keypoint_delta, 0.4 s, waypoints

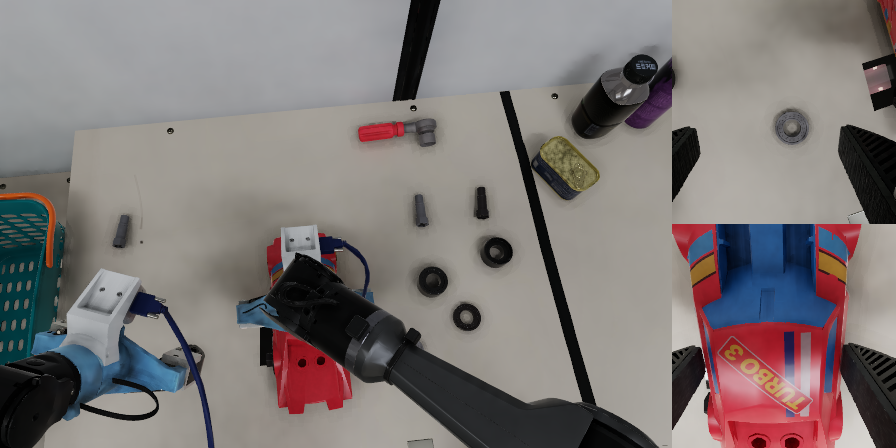R -47 661 102, -6 99 10, 99 5 10, 94. L -243 610 55, 8 96 28, 97 0 -25, 95. Camera 723, -1 94 33, 100 1 0

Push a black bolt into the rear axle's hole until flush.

R499507501544504501464498493 L500500500505500499496500501
